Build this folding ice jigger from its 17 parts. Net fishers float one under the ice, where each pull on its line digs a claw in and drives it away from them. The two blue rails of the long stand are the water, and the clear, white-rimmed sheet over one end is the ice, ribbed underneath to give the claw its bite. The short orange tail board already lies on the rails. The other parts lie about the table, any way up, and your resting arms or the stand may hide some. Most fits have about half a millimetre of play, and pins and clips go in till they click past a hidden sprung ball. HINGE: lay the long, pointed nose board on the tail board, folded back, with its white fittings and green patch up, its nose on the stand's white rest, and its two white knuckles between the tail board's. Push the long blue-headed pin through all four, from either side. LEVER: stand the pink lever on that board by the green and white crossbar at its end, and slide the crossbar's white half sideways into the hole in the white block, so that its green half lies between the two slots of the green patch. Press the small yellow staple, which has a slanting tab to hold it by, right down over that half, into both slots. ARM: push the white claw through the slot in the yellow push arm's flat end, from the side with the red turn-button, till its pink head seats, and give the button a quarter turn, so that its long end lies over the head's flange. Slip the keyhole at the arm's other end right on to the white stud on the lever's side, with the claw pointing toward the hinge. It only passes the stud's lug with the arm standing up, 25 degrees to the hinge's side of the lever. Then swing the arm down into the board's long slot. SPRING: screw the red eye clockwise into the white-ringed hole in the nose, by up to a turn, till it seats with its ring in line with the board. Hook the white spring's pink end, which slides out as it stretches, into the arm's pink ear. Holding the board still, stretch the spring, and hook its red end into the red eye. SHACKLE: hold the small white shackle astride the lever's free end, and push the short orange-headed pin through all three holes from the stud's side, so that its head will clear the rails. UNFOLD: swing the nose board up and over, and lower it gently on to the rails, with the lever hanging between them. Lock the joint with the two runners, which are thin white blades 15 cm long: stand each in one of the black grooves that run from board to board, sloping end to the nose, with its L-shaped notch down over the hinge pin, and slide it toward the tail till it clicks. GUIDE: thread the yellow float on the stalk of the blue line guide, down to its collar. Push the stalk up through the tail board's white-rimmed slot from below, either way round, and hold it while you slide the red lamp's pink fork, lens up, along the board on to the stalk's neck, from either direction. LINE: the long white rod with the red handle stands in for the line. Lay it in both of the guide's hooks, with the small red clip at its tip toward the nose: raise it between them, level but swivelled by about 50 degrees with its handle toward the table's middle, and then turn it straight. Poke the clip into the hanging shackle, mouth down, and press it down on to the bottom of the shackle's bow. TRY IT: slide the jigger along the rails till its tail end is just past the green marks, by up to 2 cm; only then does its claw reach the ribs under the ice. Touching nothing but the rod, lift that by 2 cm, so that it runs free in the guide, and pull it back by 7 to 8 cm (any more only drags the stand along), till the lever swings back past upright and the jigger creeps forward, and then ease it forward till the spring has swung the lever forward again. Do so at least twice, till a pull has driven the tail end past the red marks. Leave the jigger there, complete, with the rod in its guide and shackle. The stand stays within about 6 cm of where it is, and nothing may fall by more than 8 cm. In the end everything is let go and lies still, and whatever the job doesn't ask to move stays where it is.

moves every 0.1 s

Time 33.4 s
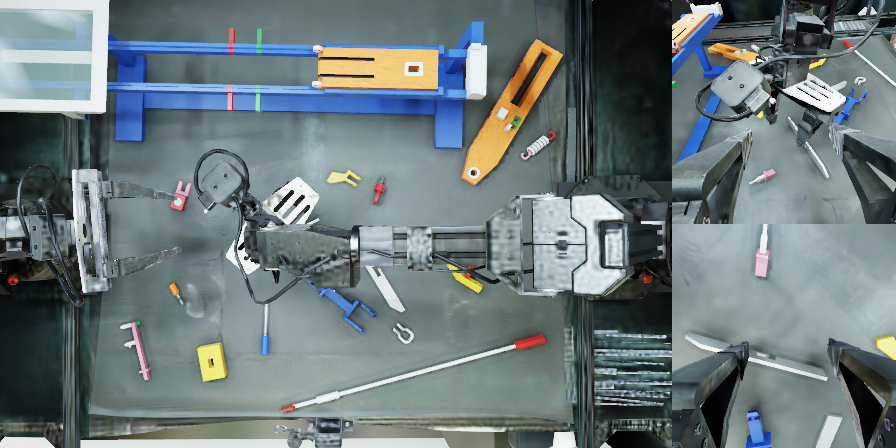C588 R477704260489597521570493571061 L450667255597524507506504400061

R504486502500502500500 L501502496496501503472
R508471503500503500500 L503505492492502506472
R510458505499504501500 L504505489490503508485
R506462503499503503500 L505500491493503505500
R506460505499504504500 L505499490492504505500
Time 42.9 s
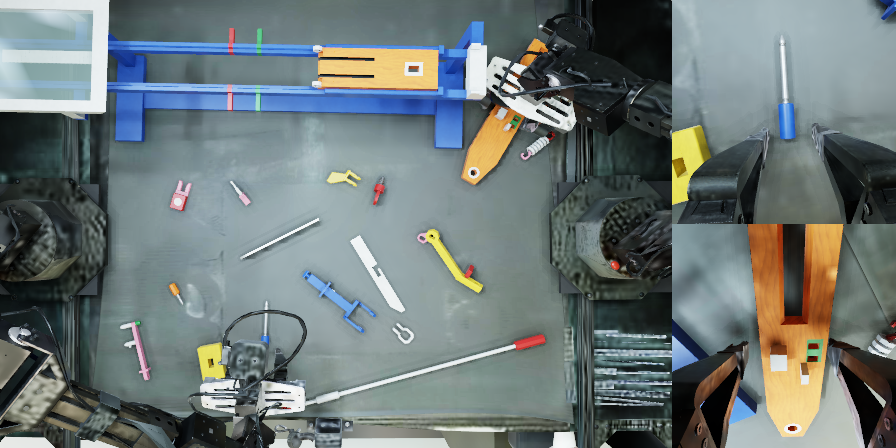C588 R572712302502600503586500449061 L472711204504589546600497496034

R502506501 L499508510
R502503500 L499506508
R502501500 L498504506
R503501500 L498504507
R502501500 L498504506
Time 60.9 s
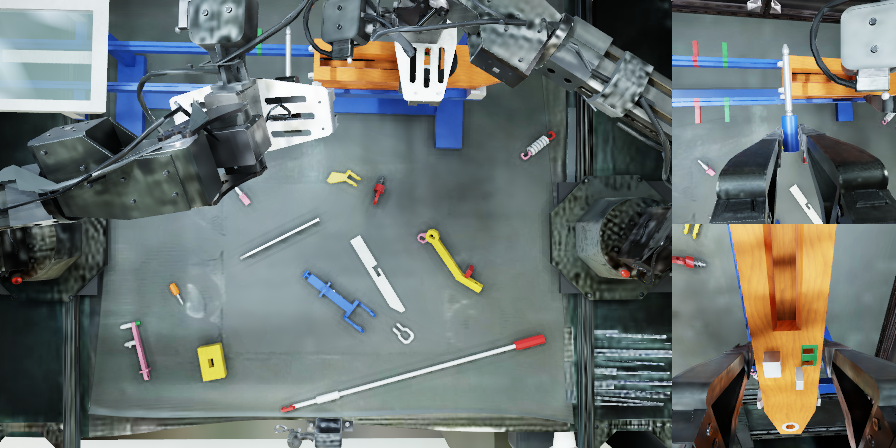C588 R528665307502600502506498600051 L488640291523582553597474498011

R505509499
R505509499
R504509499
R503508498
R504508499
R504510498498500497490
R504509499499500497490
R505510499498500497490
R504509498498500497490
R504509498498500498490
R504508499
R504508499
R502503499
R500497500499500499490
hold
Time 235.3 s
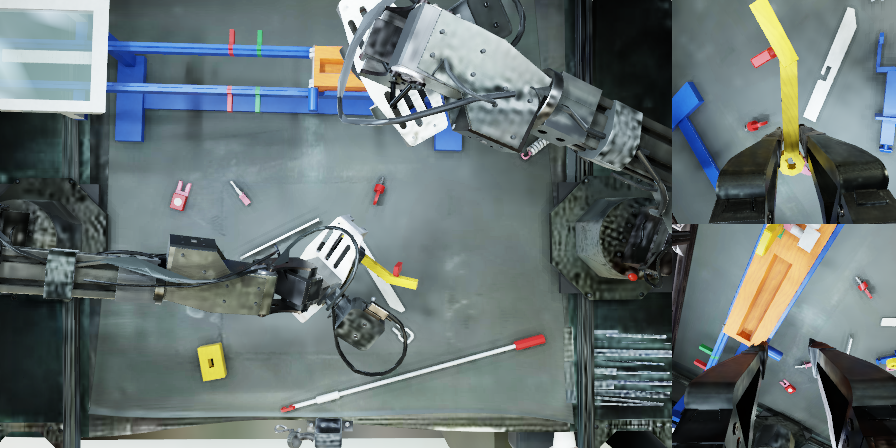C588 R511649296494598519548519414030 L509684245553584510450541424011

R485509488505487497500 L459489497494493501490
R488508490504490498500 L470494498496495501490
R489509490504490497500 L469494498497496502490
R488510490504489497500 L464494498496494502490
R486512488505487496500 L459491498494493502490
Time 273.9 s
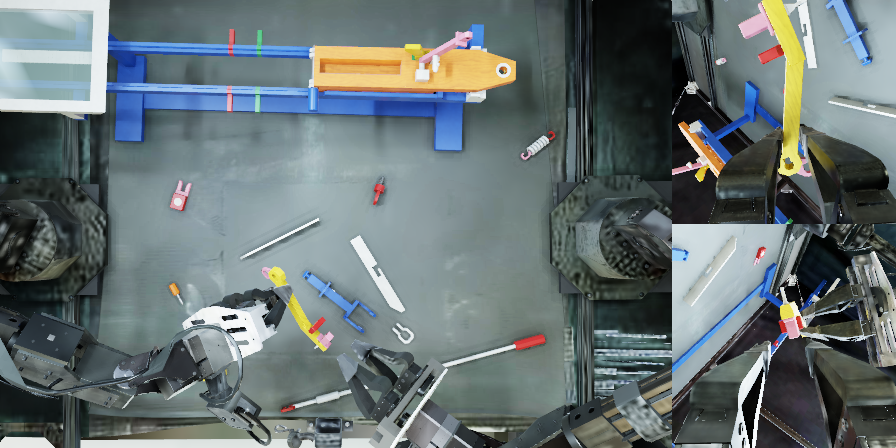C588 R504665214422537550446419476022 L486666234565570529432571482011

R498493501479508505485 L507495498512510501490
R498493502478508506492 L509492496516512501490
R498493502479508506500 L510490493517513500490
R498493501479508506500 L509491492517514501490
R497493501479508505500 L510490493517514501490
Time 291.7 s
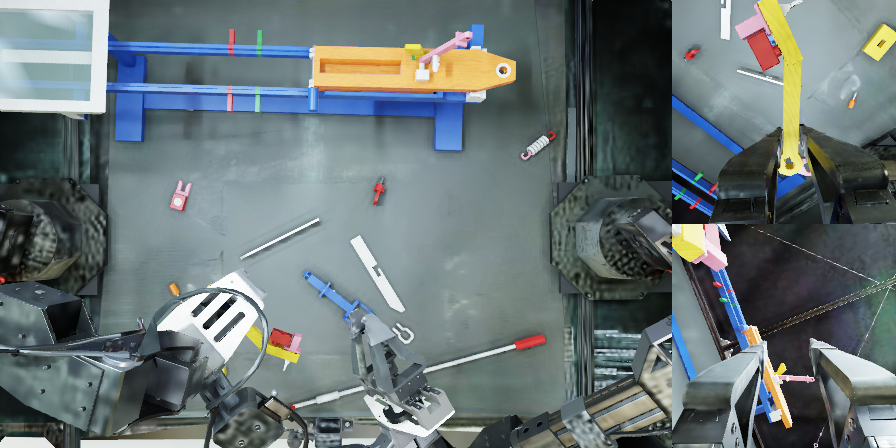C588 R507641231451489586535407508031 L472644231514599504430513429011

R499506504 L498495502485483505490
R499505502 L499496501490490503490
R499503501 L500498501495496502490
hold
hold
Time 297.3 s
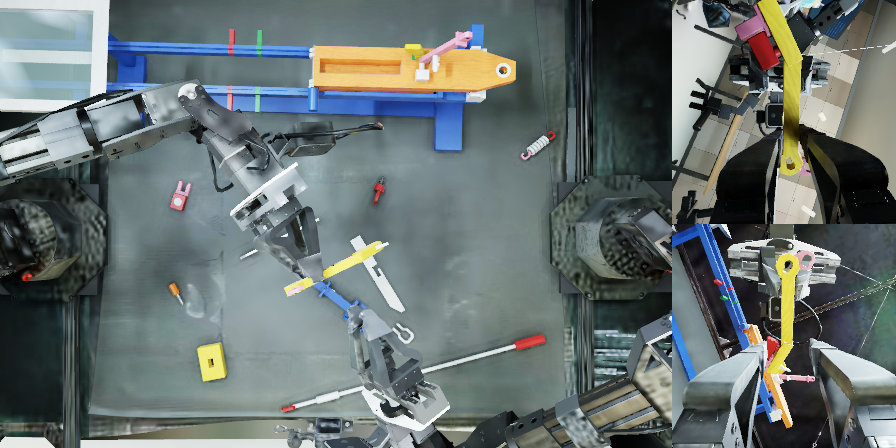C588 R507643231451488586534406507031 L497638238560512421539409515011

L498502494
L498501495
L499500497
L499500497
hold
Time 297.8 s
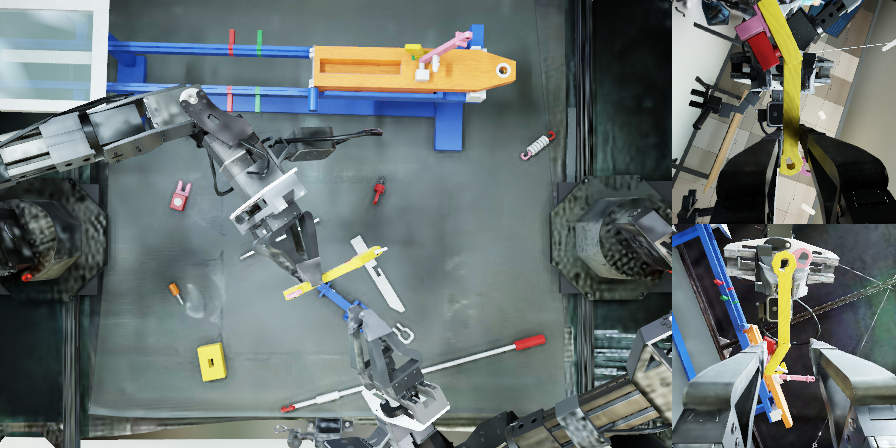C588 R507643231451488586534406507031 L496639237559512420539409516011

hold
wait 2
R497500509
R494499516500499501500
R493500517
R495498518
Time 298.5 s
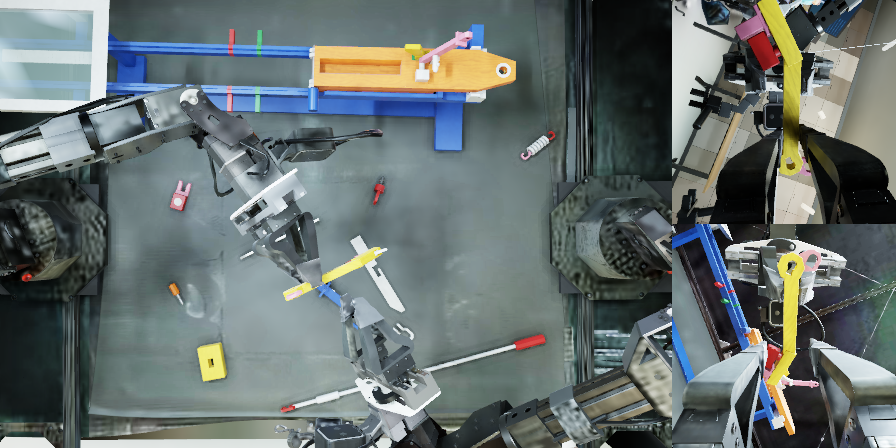C588 R504644235451488586534406506031 L496639237559512420539409516011

R497495515
R498495513500499502500
R498495512
R499496511
R500496510
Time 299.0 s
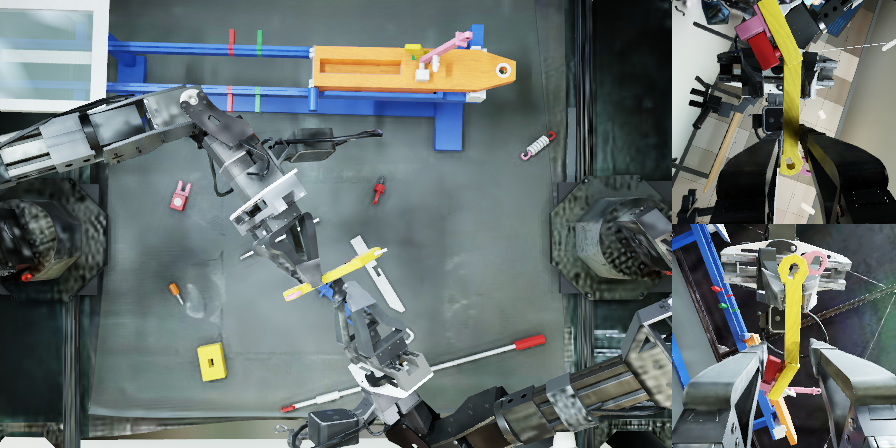C588 R502643239450487586535407506031 L496639237559512420539409516011

R500495510
R499495510
R500495508
R502496505
R502497504
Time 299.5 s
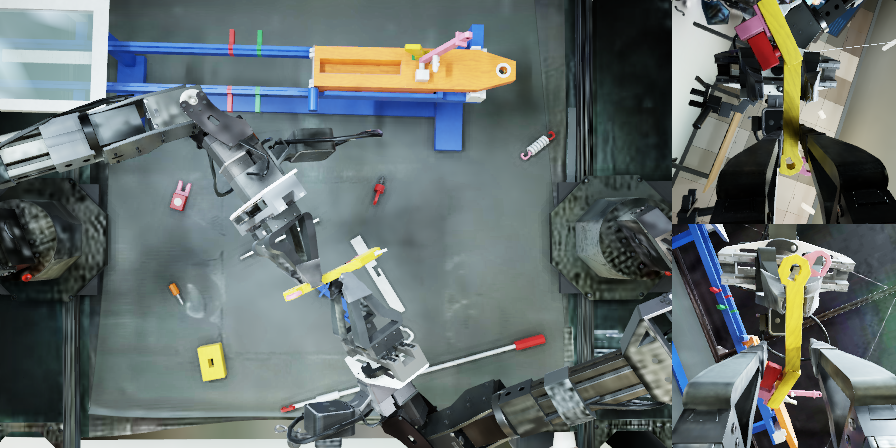C588 R501643241450487586535407506031 L496639237559512420539409516011

R502497503
R502496503
R503496503
R502496503
R501498502
hold
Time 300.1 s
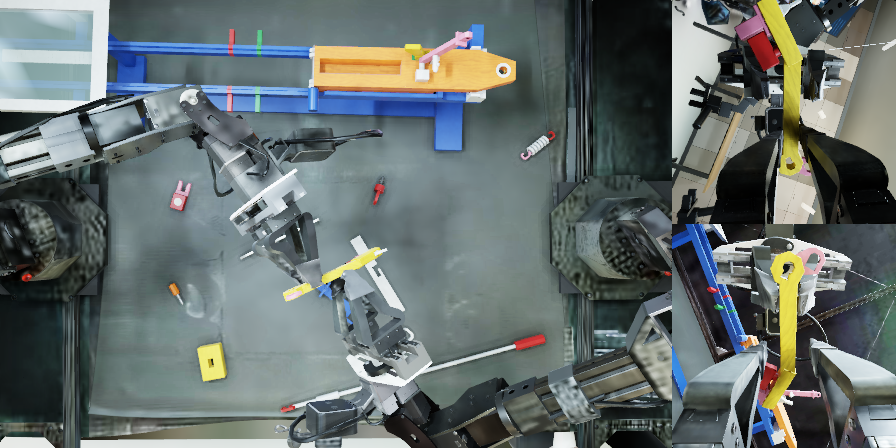C588 R502642242450487586536407507031 L496639237559512420539409516011

hold
hold
R500500500500500500469
R500500500500500500469
R500500500500500500484
R500501500500500500491
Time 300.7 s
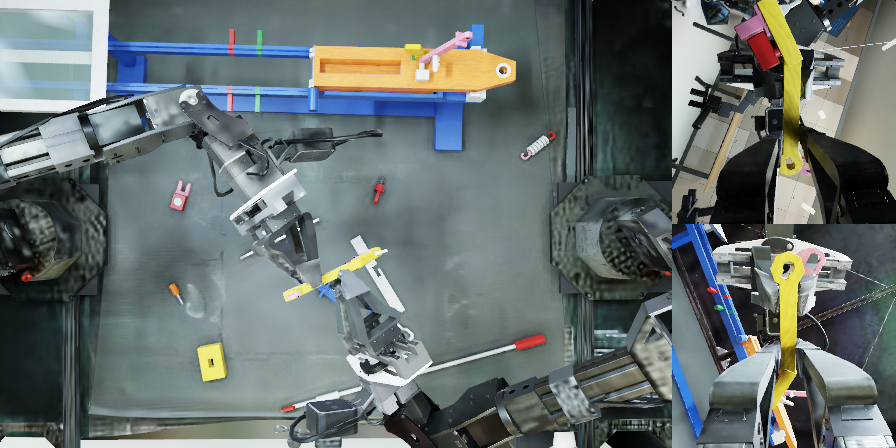C588 R502642242450487586536407507010 L496638237559512420539409515011

R500500499500500500491
R500500499500500500491
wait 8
L500501501500500501520
L500500500500500500520
L500501501500500501515
hold
hold
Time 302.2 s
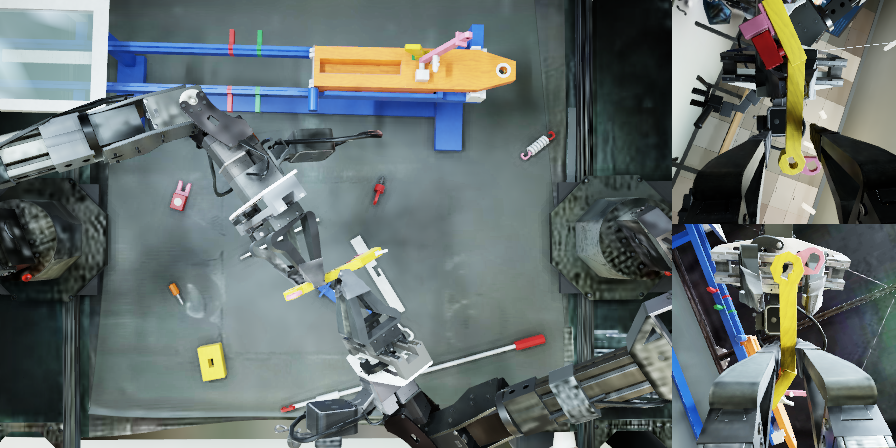C588 R502642242450487586536407507010 L496639237559512420540409515030

hold
hold
L496498508
L491498513
L490497518
L493498514
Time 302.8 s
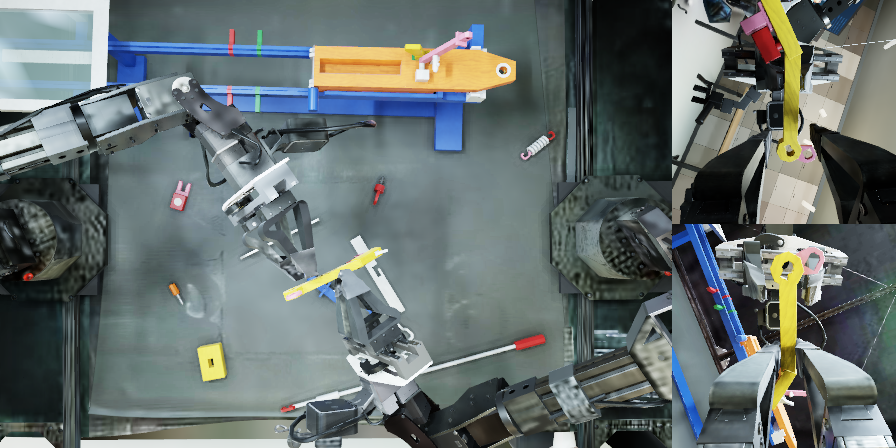C588 R502642242450487586536407507010 L494638240558512420540409515030

L493499511
L493499509
L493500509
L494500510
L494500510
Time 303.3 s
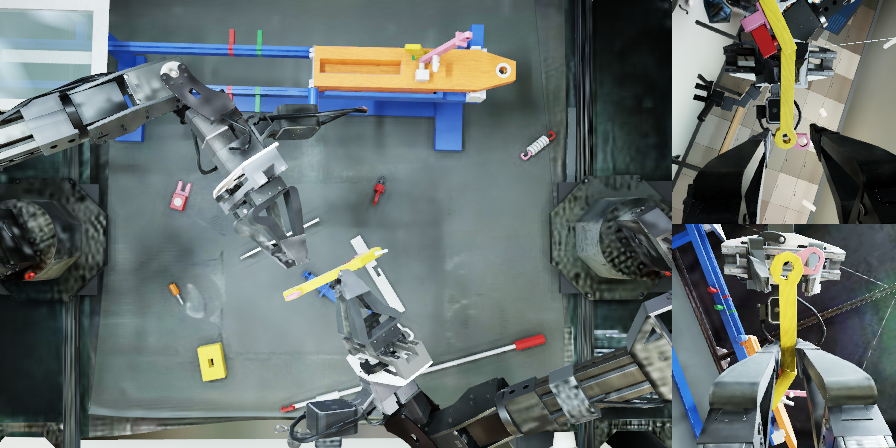C588 R502642242450487586536407507010 L492637243558512420539409515030

L493501510499499500500
L494501508
L496501506
L497500503
L498501502
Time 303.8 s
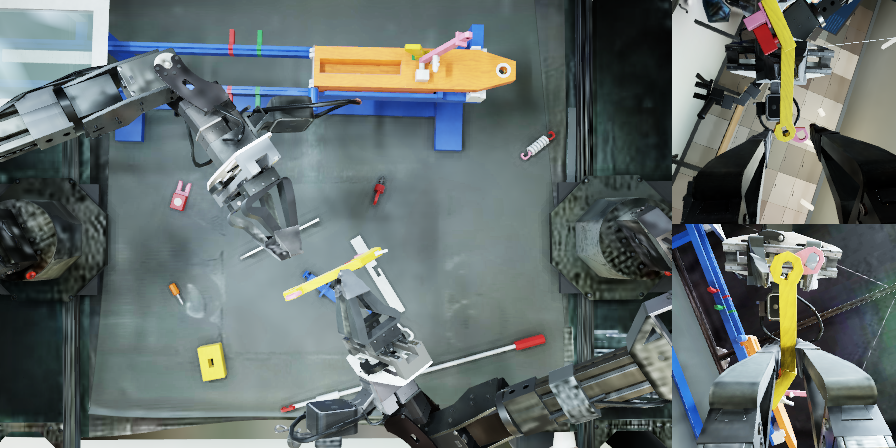C588 R502642242450487586536407507010 L490637245558512420540409516030

L499502503
L498502502
L498502503
L499501502
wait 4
R504499507502503494491 L505501512505494502500
R508499514505506487491 L508503524510489503500
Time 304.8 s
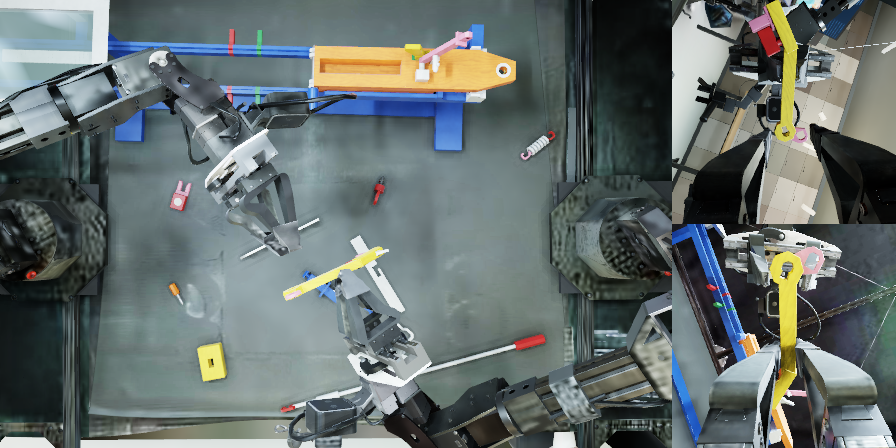C588 R502642243451488586531405504010 L490638248561515422540410514030

R512499519506507483491 L512503534513485504500
R514497524506508482491 L513502537514484504500
R515497524506509482491 L513500537514484503500
R515497524506508482491 L514500536514484502500
R515498524505508481491 L514500537515483501500
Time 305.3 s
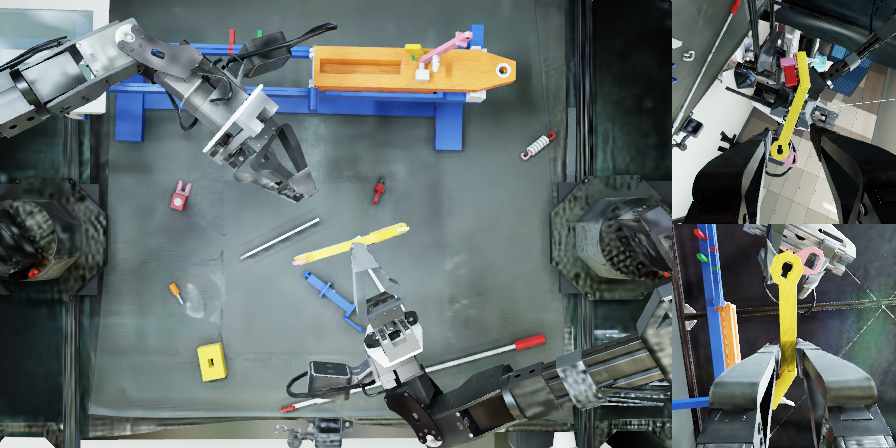C588 R506642251458492590502400492010 L495640263576532444543410506030

R515498523505508481491 L514500536515483501500
R515498524505508481491 L513499537514483501500
R515499522504507481491 L513497538514483500500
R515499523504507481491 L513498538515483499500
R515499523504507481491 L514498538515483498500
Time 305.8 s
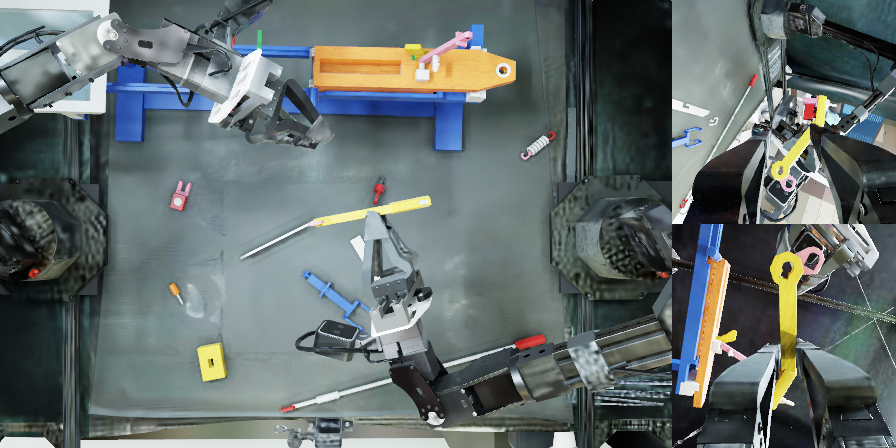C588 R512642260466496594471405486010 L499642279586543472544410498030

R515499524503507480491 L514497538515484497500
R516499524503507480491 L514497536514484497500
R515499523503507480491 L514496535514484496500
R515500522502507479491 L514497535515484496500
R515500522502506479491 L511498520510490498500
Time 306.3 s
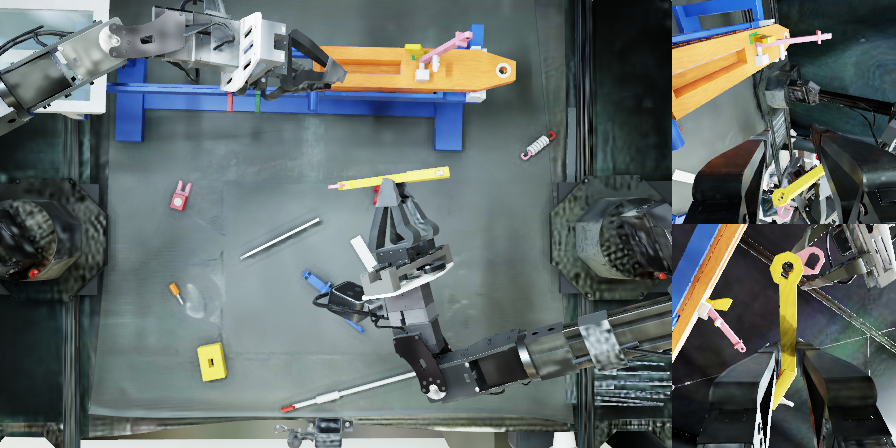C588 R517641269475501597441420486010 L503641296591541503541409491030

R515500523502506480491 L507500507505496499500
R515500523501505480491 L505501499
R515500523501505479491 L505501497
R515500523500505479491 L504503497
R515501522500505479491 L504502497
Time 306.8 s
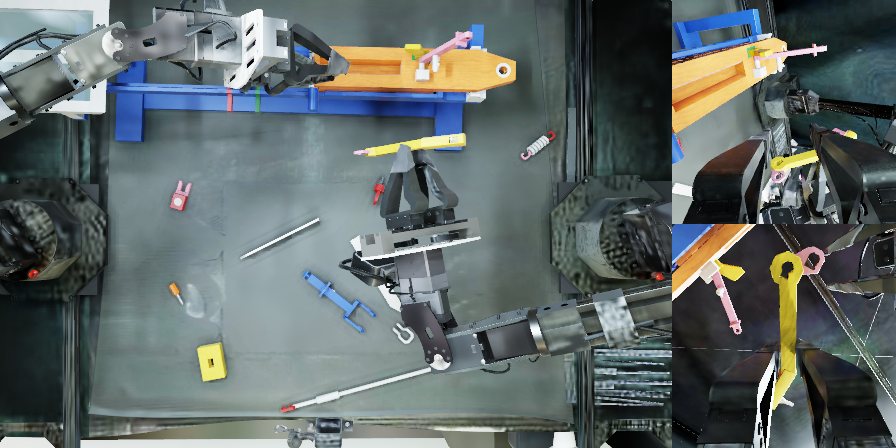C588 R522640278484505599418443489010 L504641297591540506541409490030

R515502522500505479491 L503501498
R515502522500505478491 L502501499
R516501523499505478491
R515501523498504478491
R515501522498504478491
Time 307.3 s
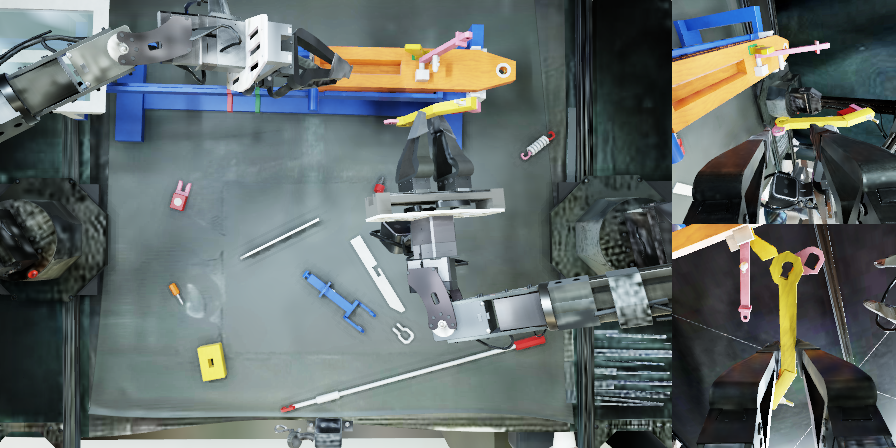C588 R527640287493510599404473496010 L504642297591541506541409490030

R514503521498504480491
R511503514498502486491
R508503513499501490491
R506503512499501492491
R506503513499501493491
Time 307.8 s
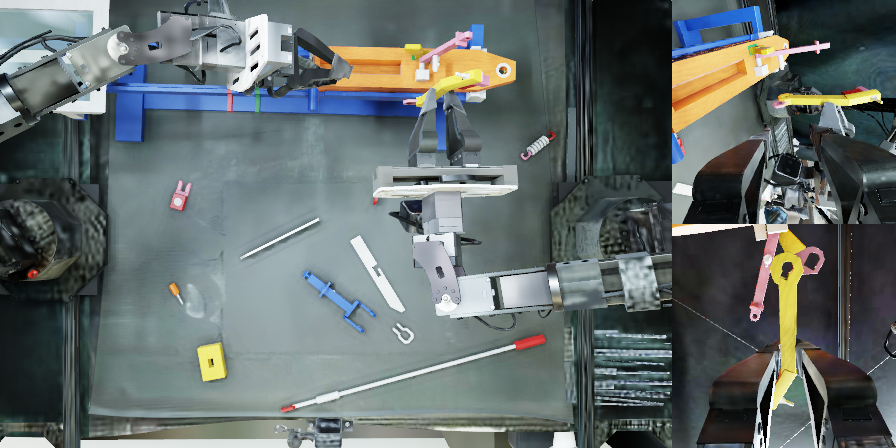C588 R530640293498513599401489499010 L504642297591541506541409490030

R506503513499501494491
R505504511500501494491
R505504510500501494491
R504503510500500494491
R504502509500500494491
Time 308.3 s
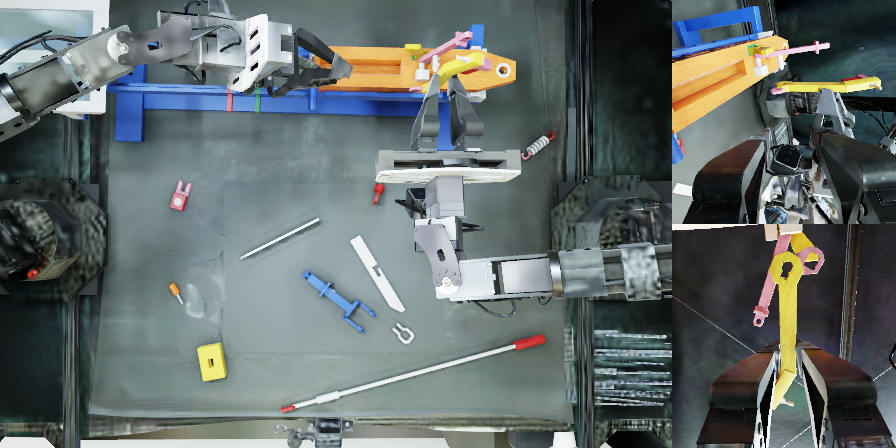C588 R531640297499513599400495500010 L504642297591541506541409490030

R503502506500500496491
R503503504500500497491
R502502502
R503502502
R502503501
R503502502
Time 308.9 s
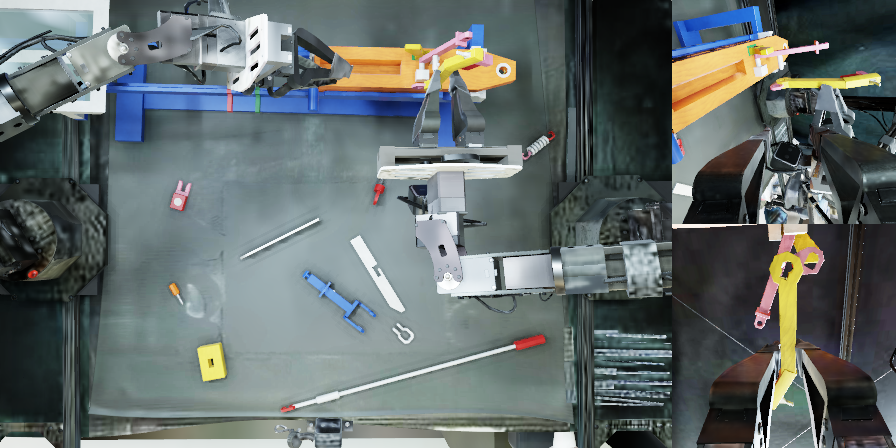C588 R532641298499514599400496500010 L504642297591541506541409490030

R502502502
hold
hold
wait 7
R499500503499501499491
R499499506498502499491
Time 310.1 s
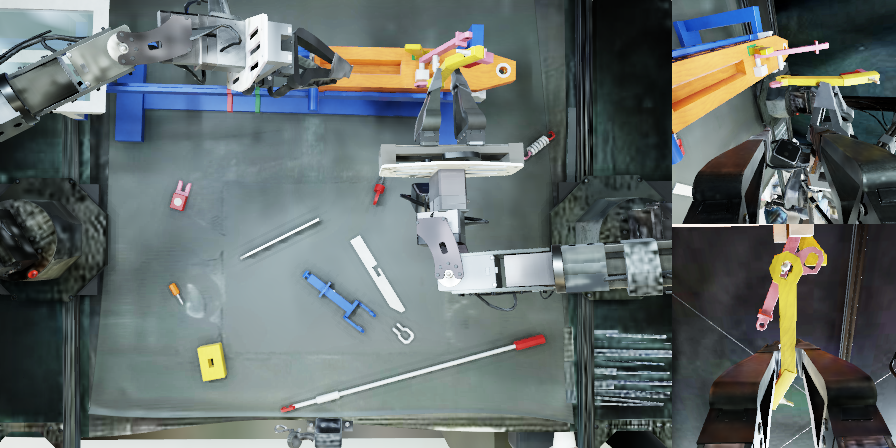C588 R532641299500514599400499500010 L504642297591541506541409490030

R499499508498502499491
R498498508498502500491
R497499505
R497499502
R497500500
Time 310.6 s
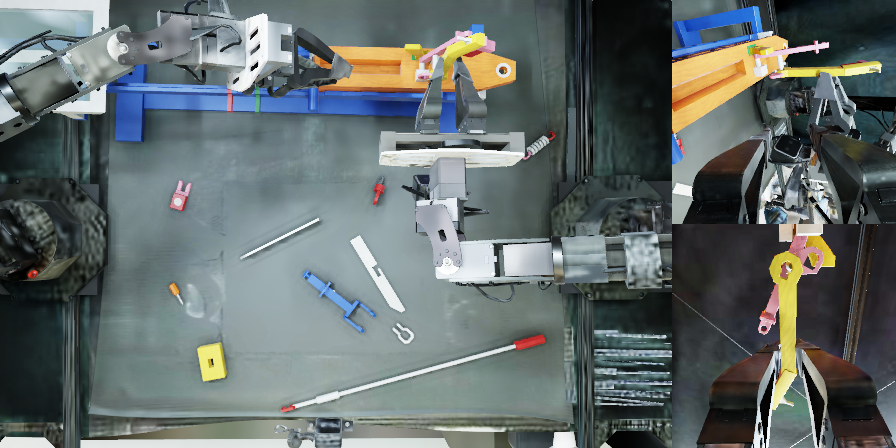C588 R533641301502515599400500502010 L504642297591541506541409490030

R497501499
R497500499
R497500500
R498501500
R498501500
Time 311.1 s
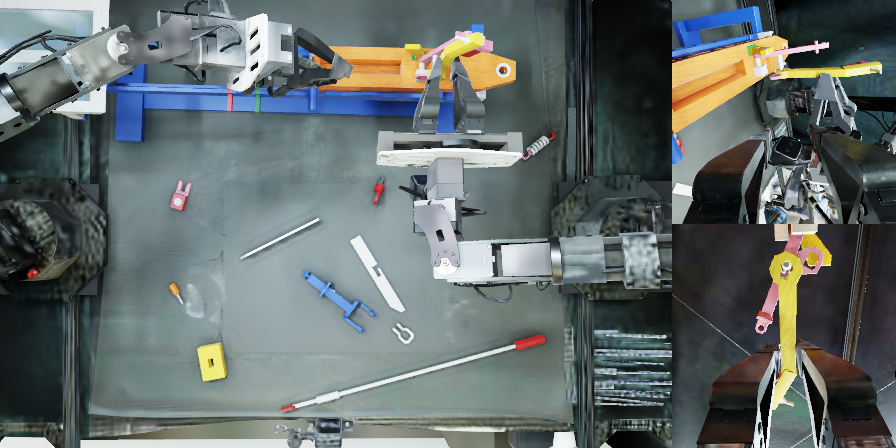C588 R532640301502516599400500502010 L504641297591541506541409490030

hold
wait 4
R500500500499501500491
R499501501
R500500504
R501500506
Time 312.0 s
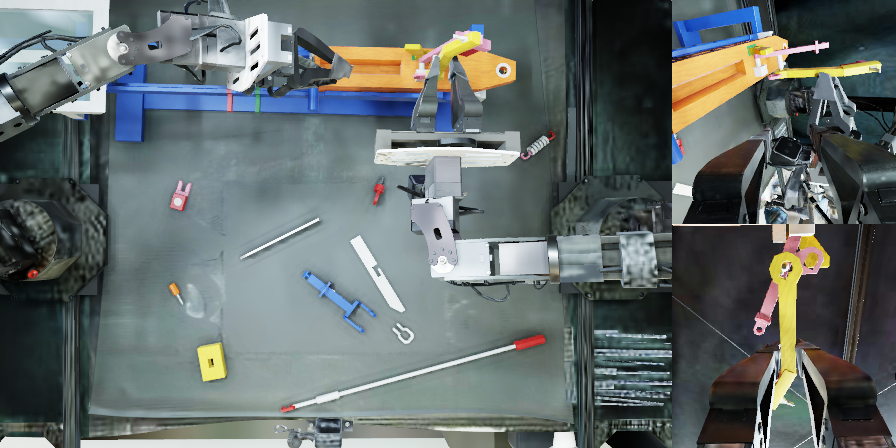C588 R532641302503517599400500503010 L504641297591541506541409490030

R504499505500500504491
R505499504500499509491
R502498502500499503491
R500499502500500494491
R498500503500500489491
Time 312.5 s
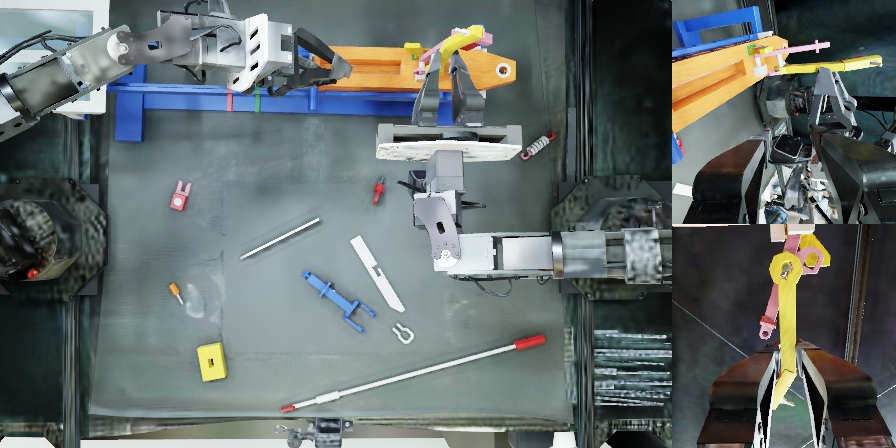C588 R532641303502517599400500502010 L504641297591541506541409490030

R495500503500500488491
R499499502500500497491
R503499502500501506491
R506499502500500512491
R508499502500500513491
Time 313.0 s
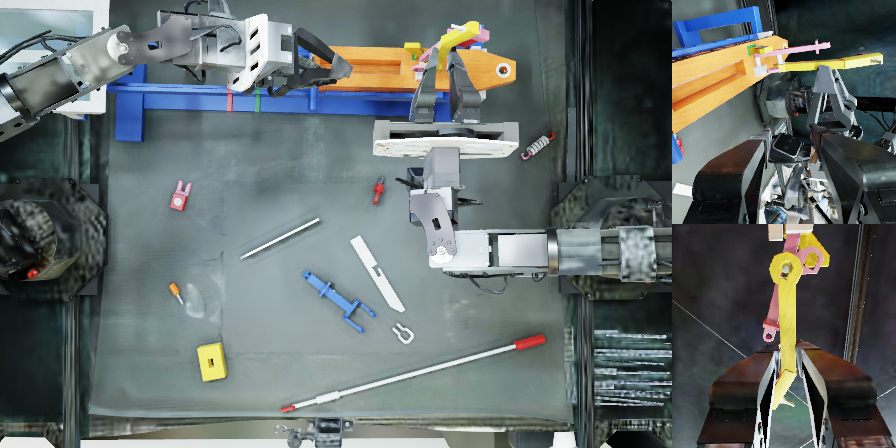C588 R531640304502517598400497503010 L504641297591541506541409490030

R505500502500500504491
R501500503500500494492
R498500503500500489491
R496500503500500488492
R499499502500500497492
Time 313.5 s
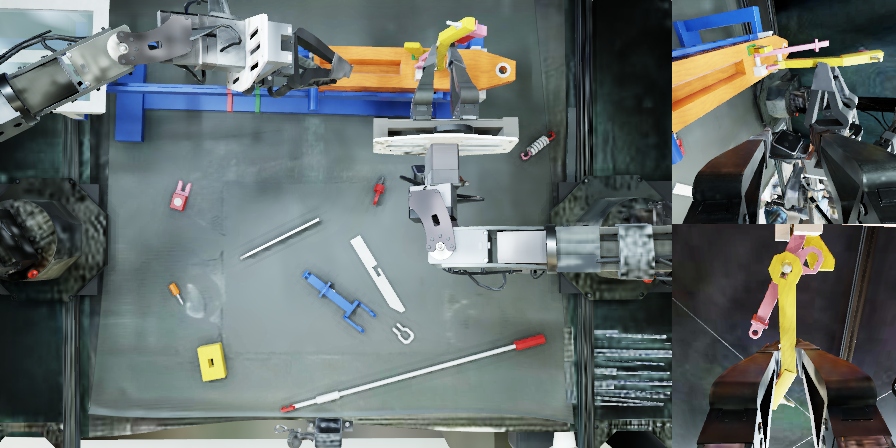C588 R531641305503517598400506502010 L504641297591541506541409490030

R503499502500501506492
R504499501500501507492
R503499501500500504492
R503499500
R503500500
